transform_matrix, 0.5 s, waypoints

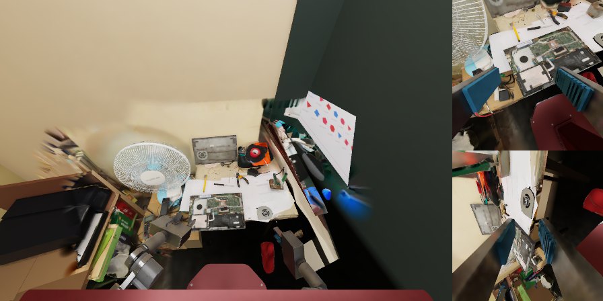R 307 -244 98, 80 21 -57, -55 -14 -82, 31. L 355 196 152, 66 -25 -71, -36 -93 -1, 74. Base. Camera 58 -1 906, 71 0 -70, 0 -100 0
right matrix: 0.253 -0.551 0.795 0.307 -0.967 -0.141 0.210 -0.244 -0.003 -0.823 -0.568 0.098; gripper: 0.031
left matrix: 0.660 -0.365 0.657 0.355 -0.264 -0.931 -0.252 0.196 0.703 -0.008 -0.711 0.152; gripper: 0.074
base: 0.000 0.000 0.000

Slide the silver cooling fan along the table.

right matrix: 0.254 -0.551 0.795 0.307 -0.967 -0.141 0.211 -0.244 -0.004 -0.823 -0.568 0.098; gripper: 0.030
left matrix: 0.660 -0.364 0.657 0.355 -0.264 -0.931 -0.251 0.196 0.703 -0.008 -0.711 0.152
base: 0.025 0.003 0.000
